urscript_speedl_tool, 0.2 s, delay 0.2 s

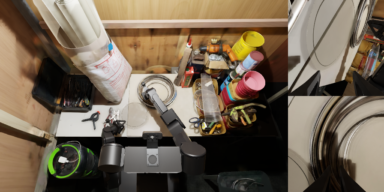R 10 1266 655, -18 93 32, 87 -1 50, 14. L -169 1254 400, 65 52 56, 29 -84 45, 51. Camera 1330, -1 89 46, 100 1 0

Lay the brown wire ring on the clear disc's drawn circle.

speedl(in_tool([-0.002, 0.000, 0.003, 0.00, 0.00, 0.00]), a=5) # right
rq_move(221) # right
speedl(in_tool([0.000, -0.003, 0.001, 0.00, 0.00, 0.00]), a=5) # left
rq_move(125) # left
